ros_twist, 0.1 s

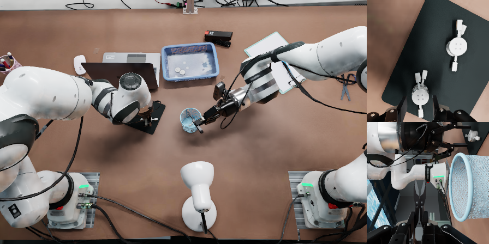R 247 -15 155, -49 87 0, -1 0 -100, 17. L 315 205 38, 0 0 -100, 100 8 0, 43. Camera -46 29 1028, 32 2 -95, -1 -100 -2

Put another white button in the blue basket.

right_twist: {linear: {x: 0.000, y: 0.000, z: 0.000}, angular: {x: 0.00, y: 0.00, z: 0.00}}
right_gripper: {position: 0.017}
left_twist: {linear: {x: 0.000, y: 0.000, z: 0.000}, angular: {x: 0.00, y: 0.00, z: 0.00}}
left_gripper: {position: 0.042}
